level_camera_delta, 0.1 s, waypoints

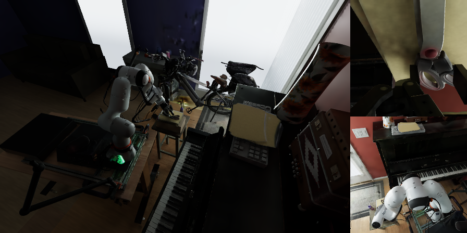R -32 1050 1084, 58 74 -33, 49 0 87, 40. Camera 1102, 0 70 71, 100 0 0

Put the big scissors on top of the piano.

R500499500500496500522
